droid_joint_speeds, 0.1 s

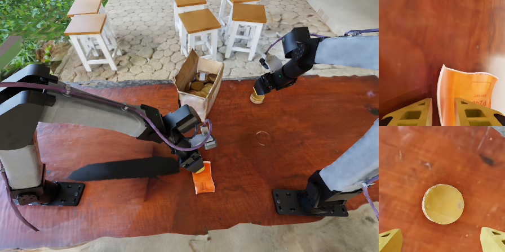R joints 7 101 71 -36 -7 -16, 402 -331 86, 38 17 -91, 41 -91 0, 63. L joints -68 122 76 -15 32 -12, 99 -75 17, -33 -58 -74, -79 -25 55, 14. Camera -91 -58 552, 55 4 -84, 4 -100 -2

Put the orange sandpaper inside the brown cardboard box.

[0.00, 0.00, 0.00, 0.00, 0.00, 0.00, 0.31, -0.01, 0.00, -0.01, 0.01, 0.00, 0.00, 0.92]
